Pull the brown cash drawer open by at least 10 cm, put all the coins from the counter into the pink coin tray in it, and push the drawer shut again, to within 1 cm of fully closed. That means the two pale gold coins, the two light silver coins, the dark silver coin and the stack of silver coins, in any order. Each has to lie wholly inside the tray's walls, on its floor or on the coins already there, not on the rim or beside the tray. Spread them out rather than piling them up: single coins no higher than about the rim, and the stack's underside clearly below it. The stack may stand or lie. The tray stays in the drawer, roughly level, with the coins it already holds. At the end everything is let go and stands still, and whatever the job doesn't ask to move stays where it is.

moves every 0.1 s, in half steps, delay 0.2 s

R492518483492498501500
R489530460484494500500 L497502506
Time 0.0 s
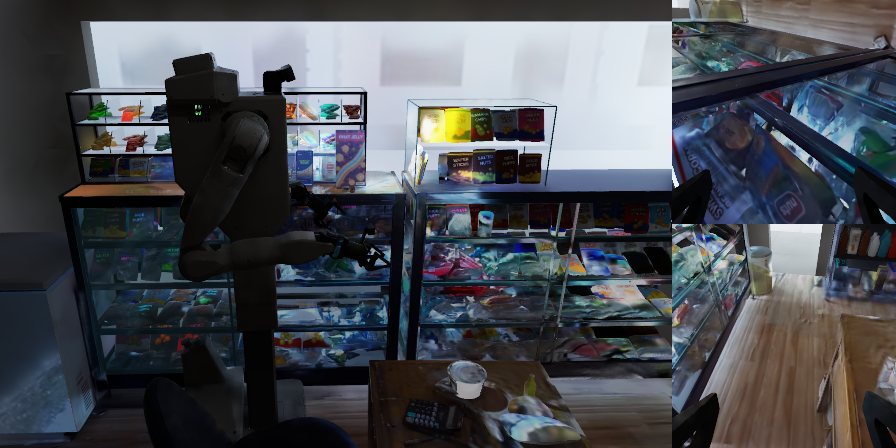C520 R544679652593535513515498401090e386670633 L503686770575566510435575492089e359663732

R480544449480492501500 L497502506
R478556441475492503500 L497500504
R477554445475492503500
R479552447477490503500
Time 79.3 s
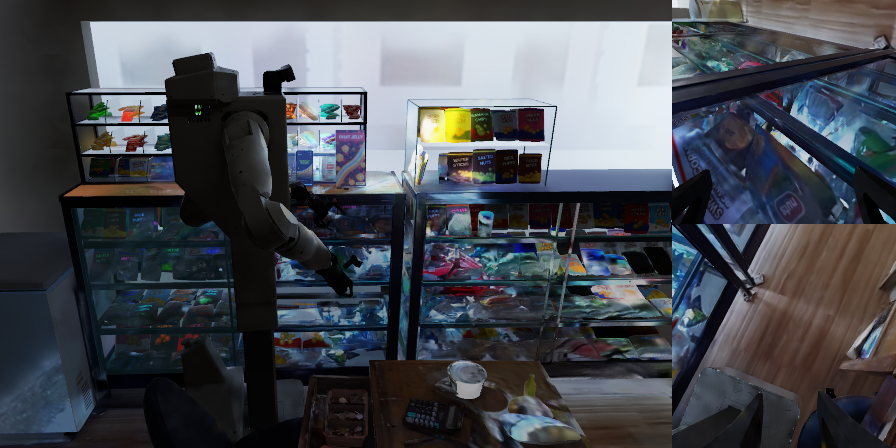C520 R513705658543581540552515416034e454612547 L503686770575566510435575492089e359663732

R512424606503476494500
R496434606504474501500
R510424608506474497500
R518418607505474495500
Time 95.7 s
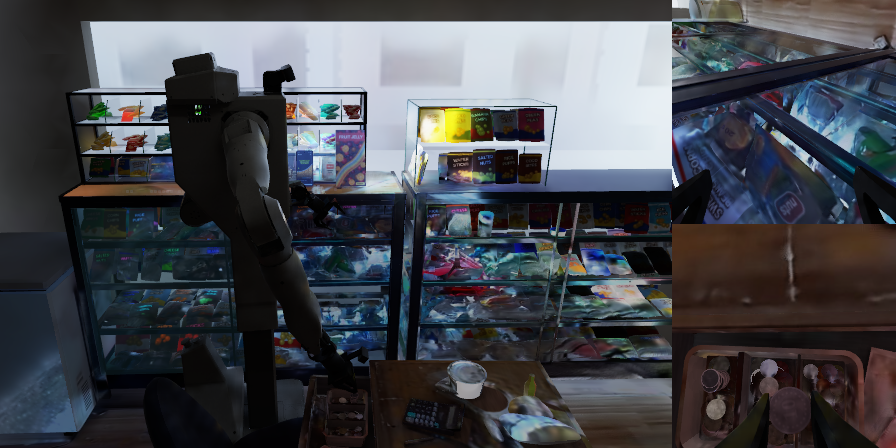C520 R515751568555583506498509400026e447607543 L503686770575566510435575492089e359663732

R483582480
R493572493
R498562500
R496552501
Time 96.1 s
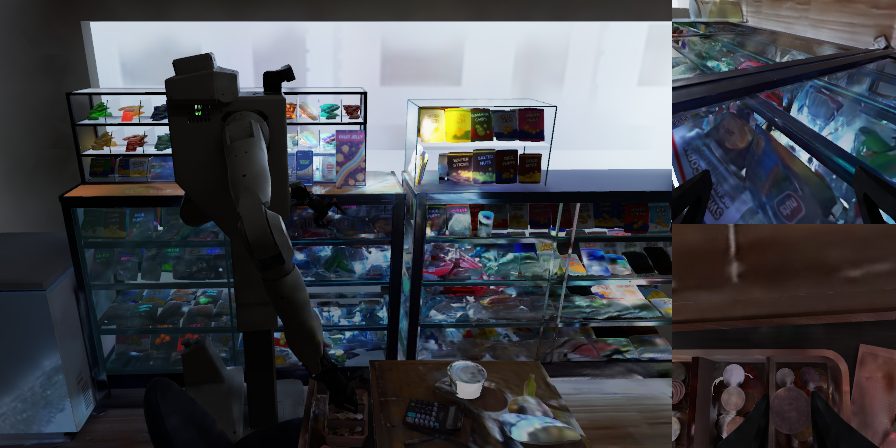C520 R515766561554584504495508400026e448618548 L503686770575566510435575492089e359663732

R492536499
R492530499
R494528501
R494526499
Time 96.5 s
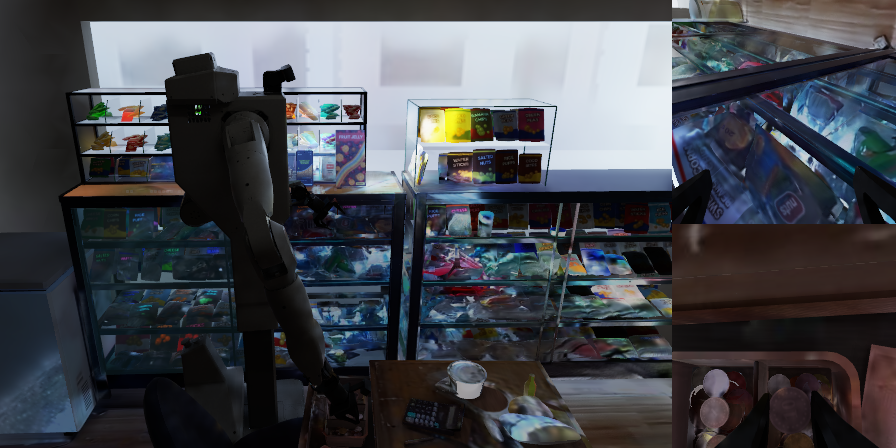C520 R516772560554584504495508400026e449625552 L503686770575566510435575492089e359663732

R491524505
R491522505
R492522503
R494522503
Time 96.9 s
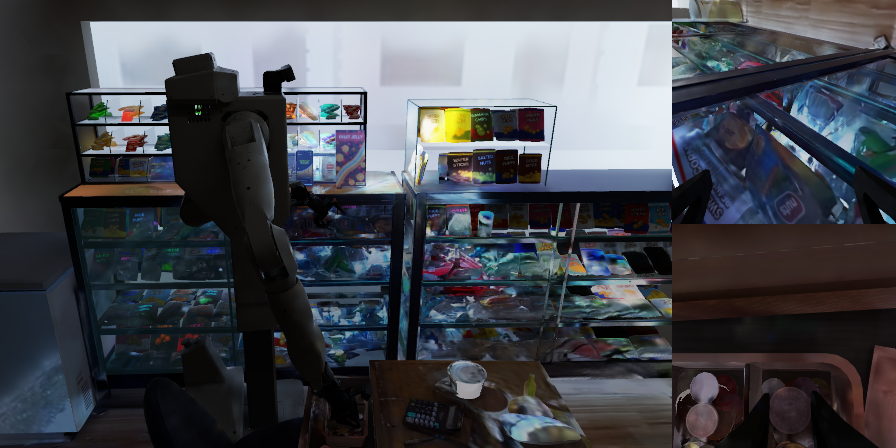C520 R516775560554584504495508400026e450628554 L503686770575566510435575492089e359663732

R494518503
R491512505500500500514e489512507
R492508503500500500508e490508503
R482510502
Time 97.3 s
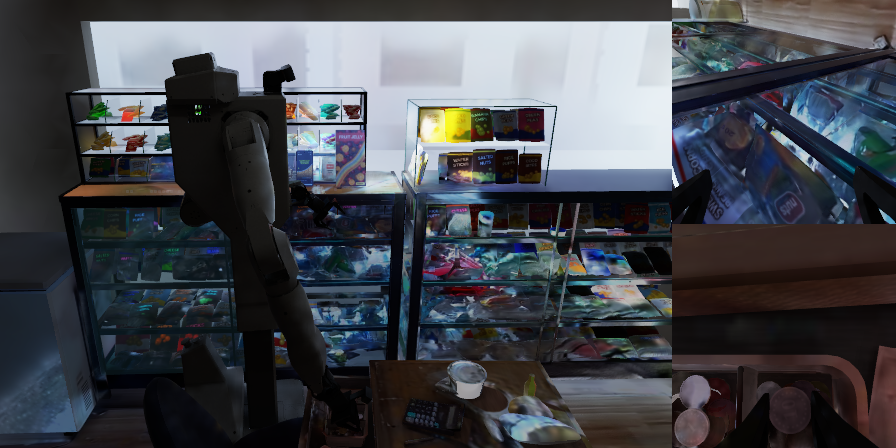C520 R516777560554584504494508401030e449630555 L503686770575566510435575492089e359663732

R488508502
R493506505
R497504504
hold
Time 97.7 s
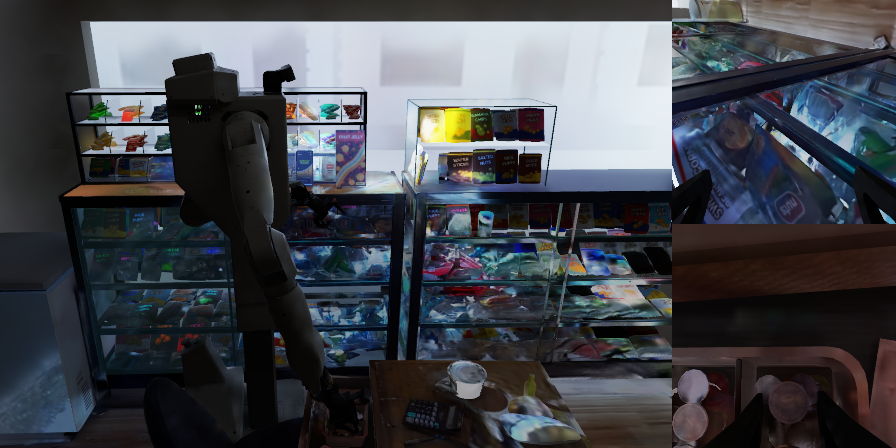C520 R515778560554584504494509401034e448630555 L503686770575566510435575492089e359663732

hold
hold
R498484498
R499468496
R499452494
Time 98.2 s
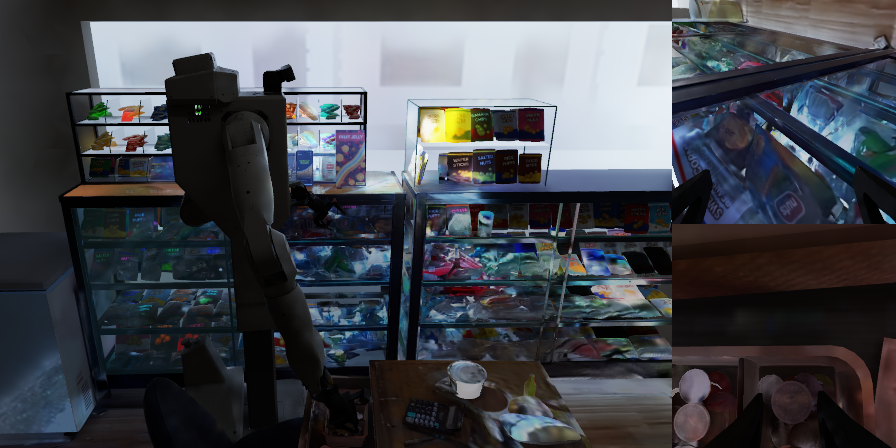C520 R515778561554584504494509401034e448629554 L503686770575566510435575492089e359663732

R500442486
R500418488
R499400496
R500388518500492500500
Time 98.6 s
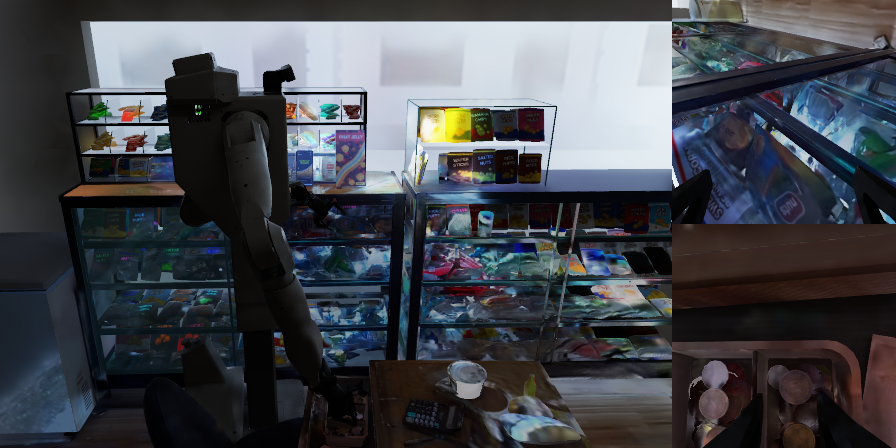C520 R513768561553585504494509401034e447620549 L503686770575566510435575492089e359663732

R505384535498486500500
R512404566500476498500
R511424584502472498500
R509446584502474498500
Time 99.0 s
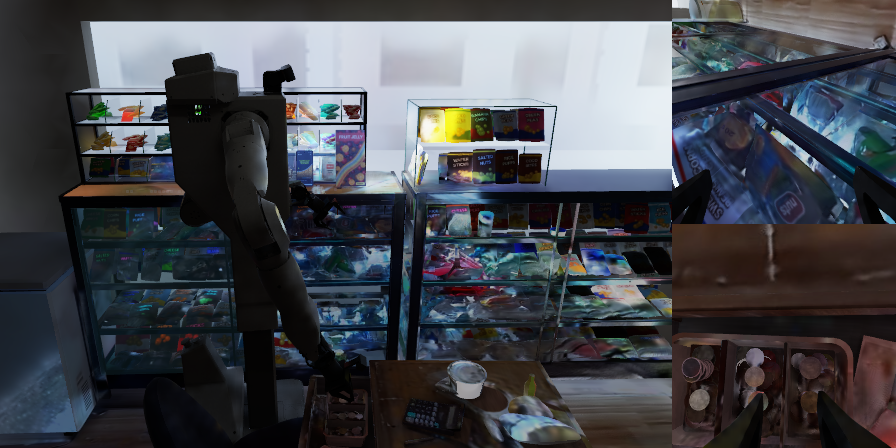C520 R512747570551585510506508401034e445604542 L503686770575566510435575492089e359663732

R510454576502478498500
R510460562500482498500
R511458558500482498500
R511458558500480498500
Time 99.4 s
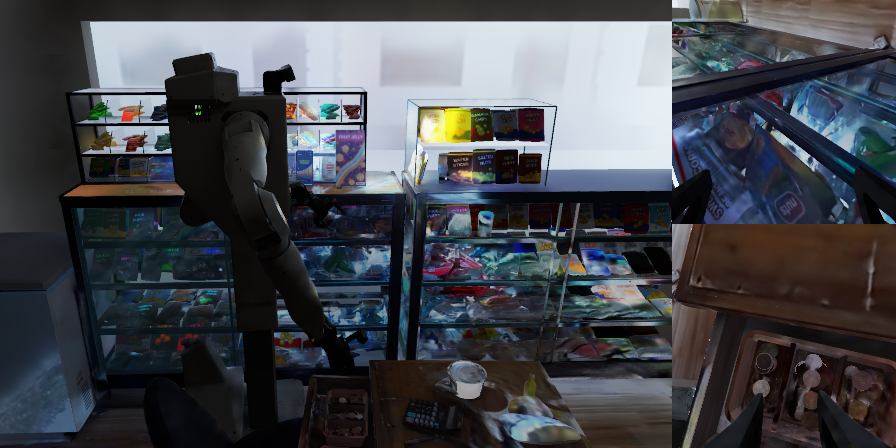C520 R512740585549585519521510403034e445599541 L503686770575566510435575492089e359663732

R510458564500480498500
R512456564500482498500
R510456566500482498500
R510458562500480498500
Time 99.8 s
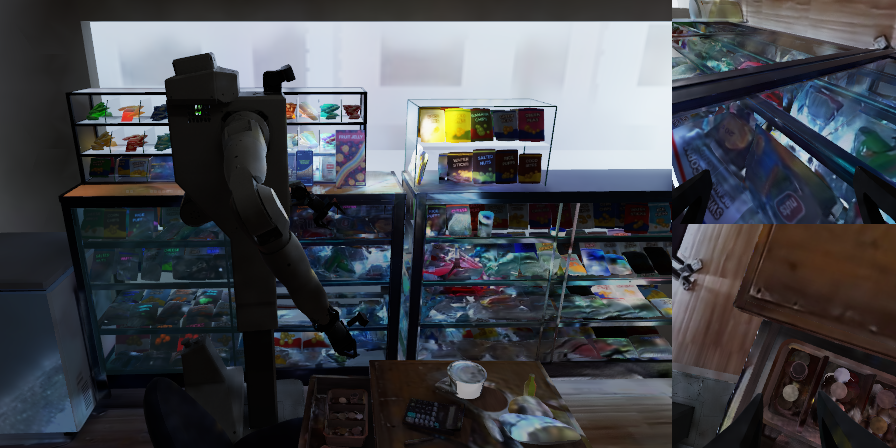C520 R513733598546585526534510407034e446597540 L503686770575566510435575492089e359663732

R510458562500480498500
R510458564500480498500
R510458566500480498500
R510458566502480498500
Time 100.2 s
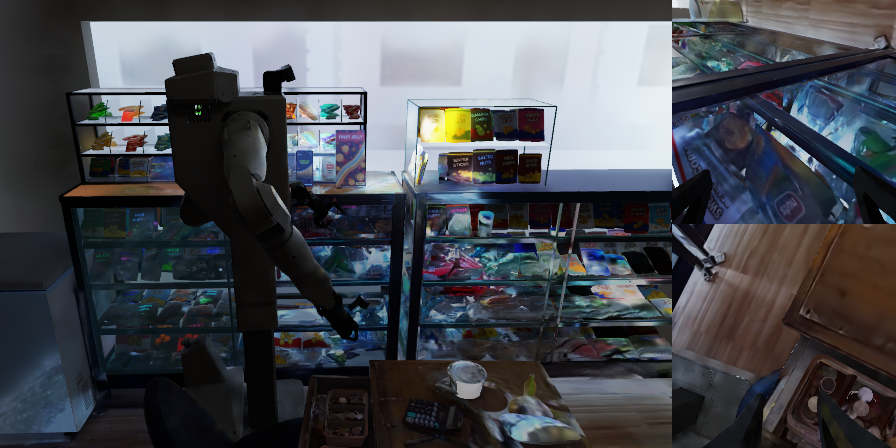C520 R514724612542585533548510413034e447596540 L503686770575566510435575492089e359663732

R510460566502482498500
R510460566500482498500
R509458570500480498500e501514504
R508458574502478498500e501518504
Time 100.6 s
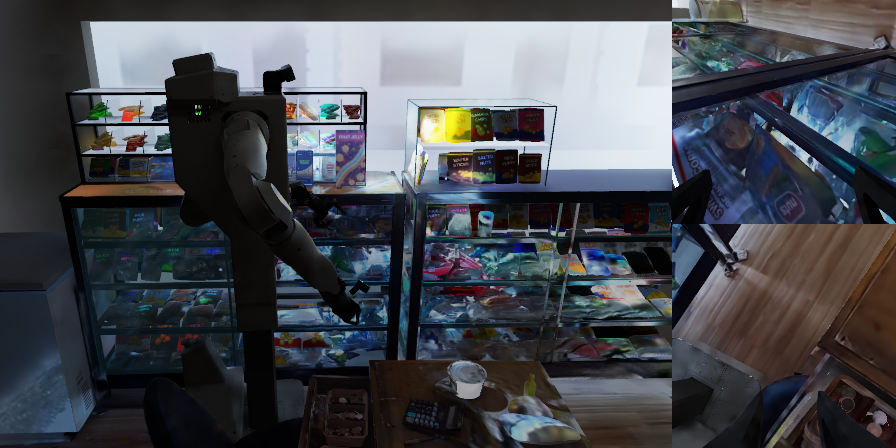C520 R515718622538585537558510419034e448596540 L503686770575566510435575492089e359663732

R500460577502478500500
R476474577501478506500
R482472574503478504500
R501462571502480498500
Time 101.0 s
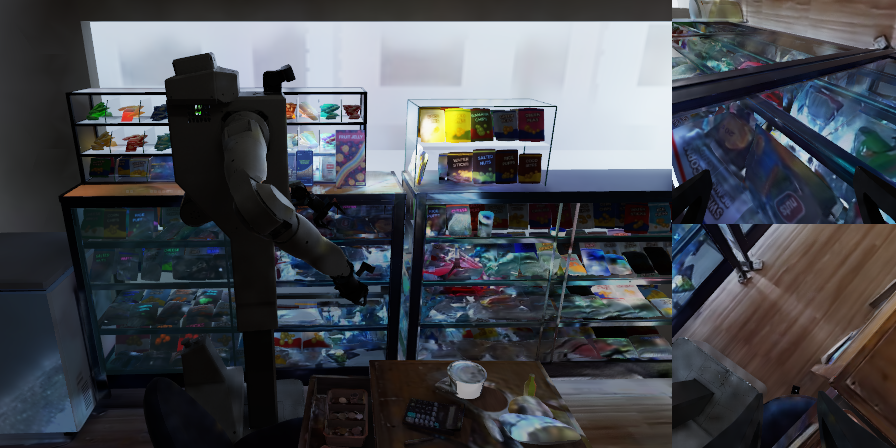C520 R517709637532584544570510430034e450600542 L503686770575566510435575492089e359663732

R509458568502480498500
R511456572502480498500
R511458572503482496500
R506458573502482498500
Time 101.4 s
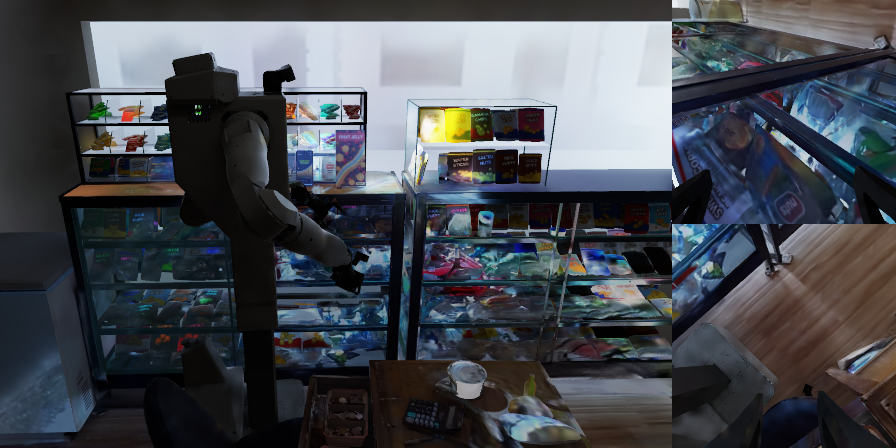C520 R516704648525584547578511439034e452604543 L503686770575566510435575492089e359663732

R505458573502482498500
R507456571502482498500
R507456571502482498500
R505456571502480498500e525542525
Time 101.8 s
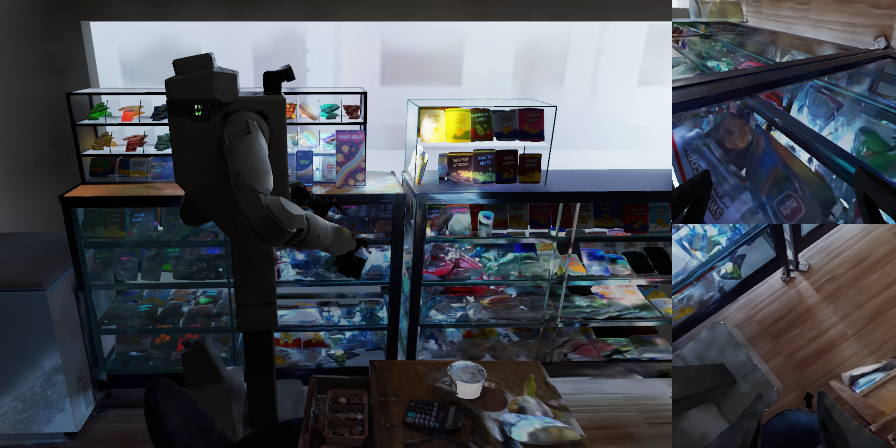C520 R517697661519584550585511449034e457610547 L503686770575566510435575492089e359663732

R505456573504480497500e529542528
R499452585504478499500
R486452595502472502500
R494438606502470498500
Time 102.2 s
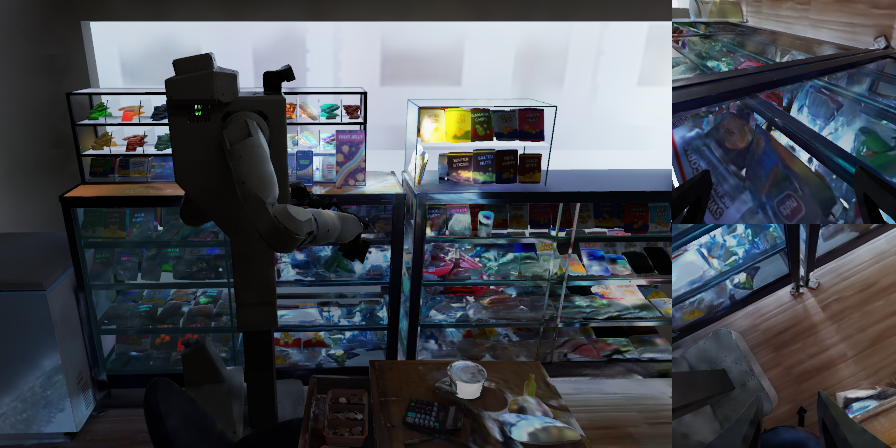C520 R517688677510584553593511464034e466618554 L503686770575566510435575492089e359663732

R504430607505470495500
R502430605504470497500
R499432603503468496500e598506567
R491434602502466498500e606492570
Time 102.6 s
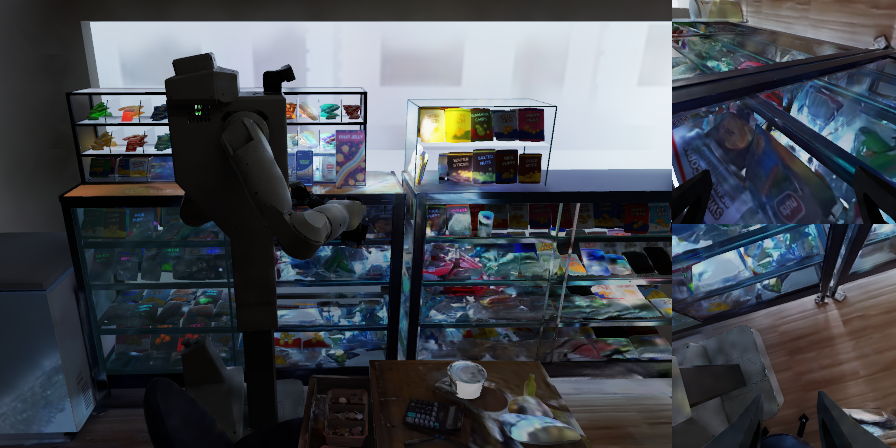C520 R516676696500583556598511484034e478624564 L503686770575566510435575492089e359663732

R494428604503464496500e617476580
R494414620503458494500e637460597
R486404637503450494500e650448619
R476396650501446496500e657436638
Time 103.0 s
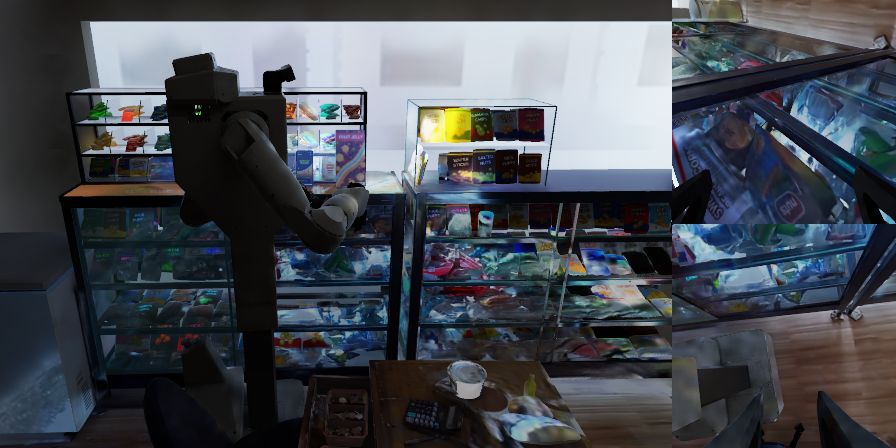C520 R514669708491582556599512498034e491624573 L503686770575566510435575492089e359663732

R482416619501458494500e631434612
R479408628501456494500e634420629
R474412624501456496500e624414627
R472416619501458496500e614410628
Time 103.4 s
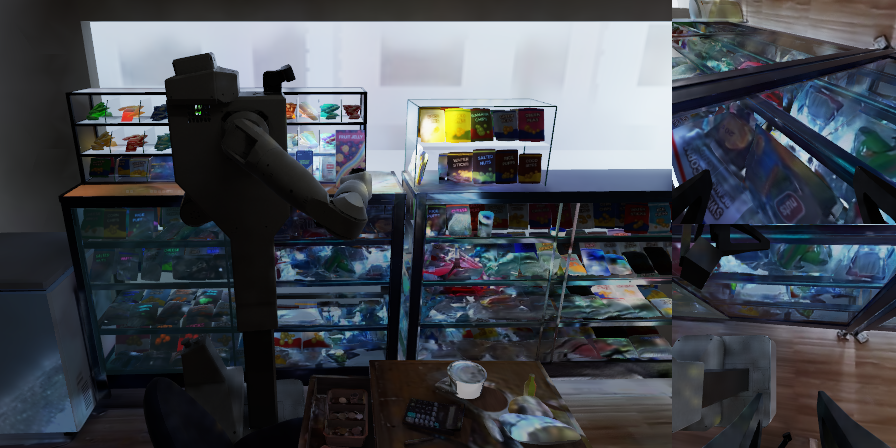C520 R512660723482582554598511517034e507618586 L503686770575566510435575492089e359663732

R473420615501462496500e602408626
R470430609501464496504e589412625
R466440604503466496500e575418621
R465448596503468496500e558428612
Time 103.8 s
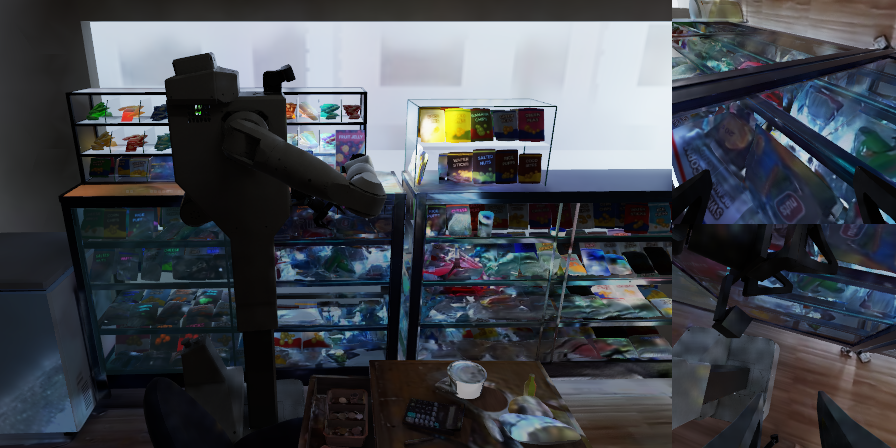C520 R507649741471582549592510537036e523606606 L503686770575566510435575492089e359663732

R463462584503472496500e543444602
R462474574502476498500
R461482566500478500500
R461492564500480500500
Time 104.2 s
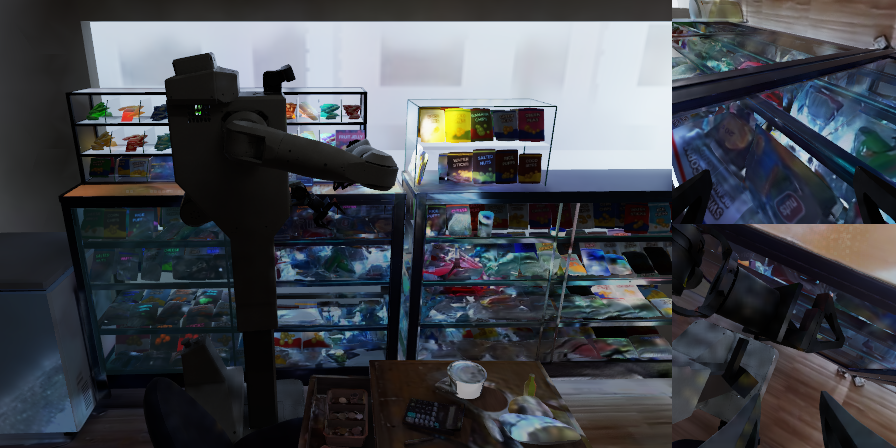C520 R501642755464582545585508553037e531597623 L503686770575566510435575492089e359663732

R457496565500478500500
R453496564500478498500
R455494565503478496500
R453498564502478498500
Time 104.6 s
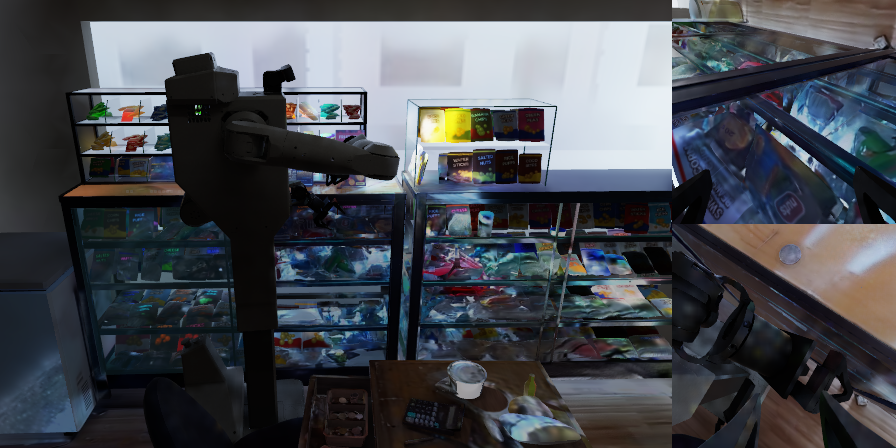C520 R492642768457582538575510565037e533594641 L503686770575566510435575492089e359663732

R453502562500478500500
R454510560500484500500
R455514555500490498500
R458518545500492498500
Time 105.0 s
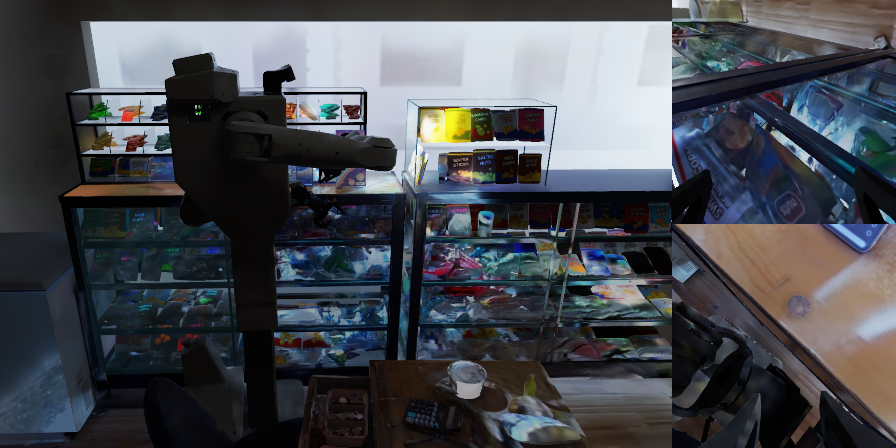C520 R483643780452582533567509574037e533592656 L503686770575566510435575492089e359663732

R469516534502494500500
R476516527e488528529
R479516519e489530523
R482516516
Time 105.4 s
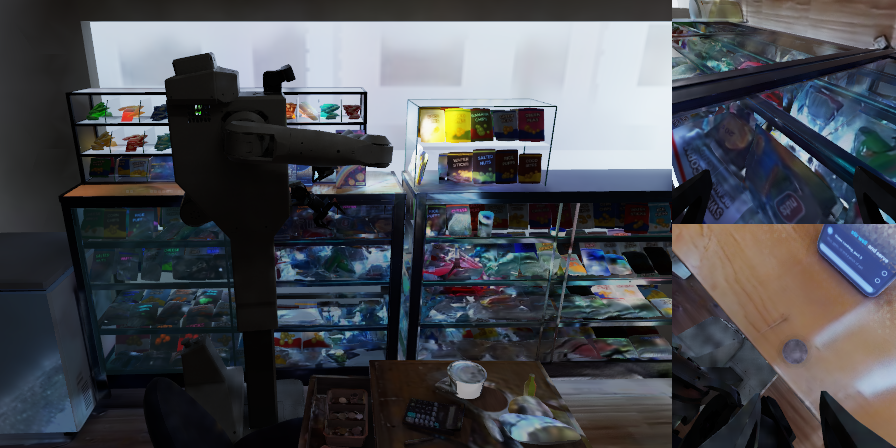C520 R477646786452582532564508576037e531594664 L503686770575566510435575492089e359663732

R484512512
R486508512
R491508511
R491510511
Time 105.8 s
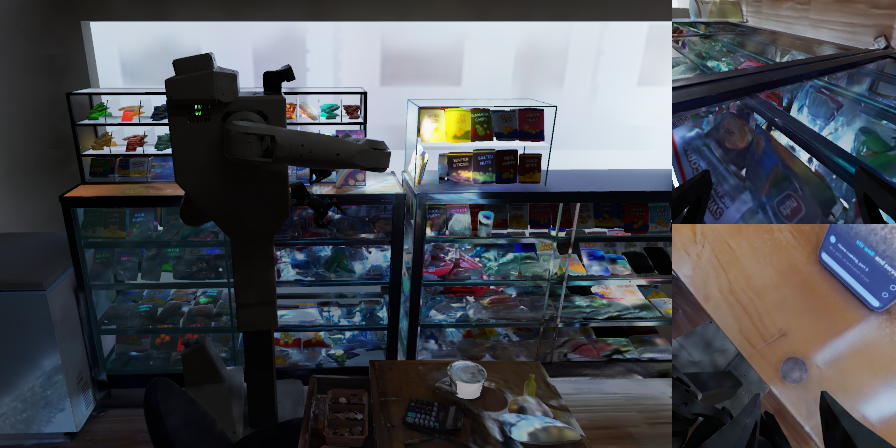C520 R475647789451581532564509576037e530597667 L503686770575566510435575492089e359663732

R491508511
R491508507
R496506503e495516505
R498504502e496514501
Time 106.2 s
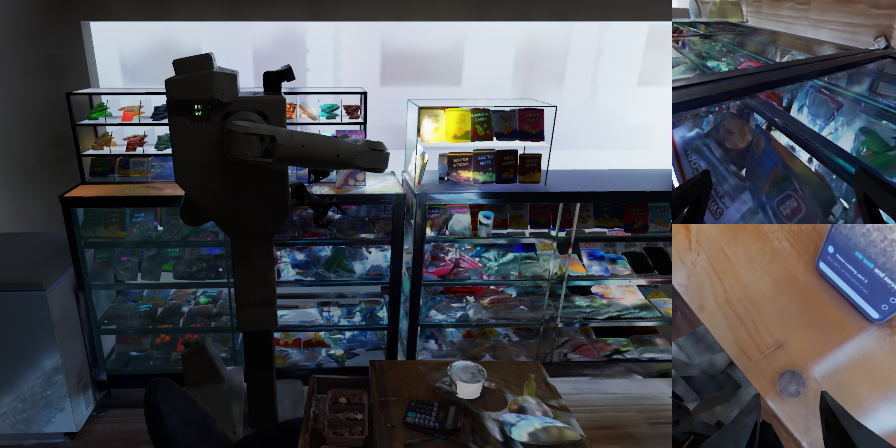C520 R473648791451581532564509576037e529598669 L503686770575566510435575492089e359663732

R498504500
hold
hold
hold
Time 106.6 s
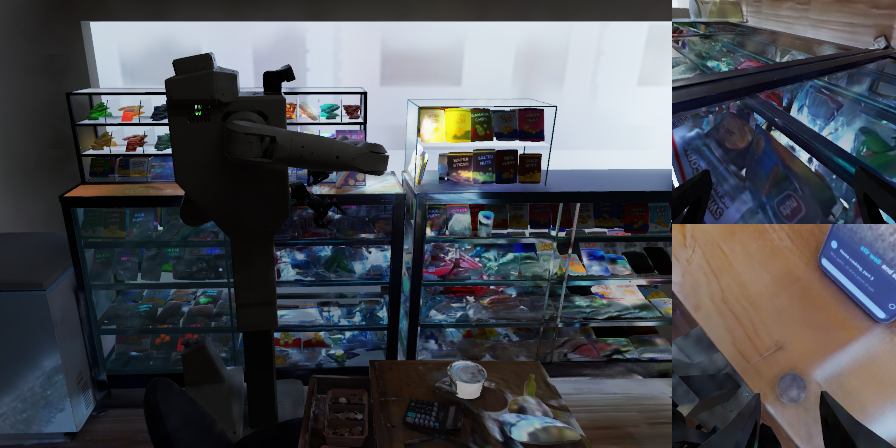C520 R473650790452582532564509576037e528600669 L503686770575566510435575492089e359663732

R496514501
R494526503
R496520503
R492520503
R493520505
R495520505
R494518503e489528505
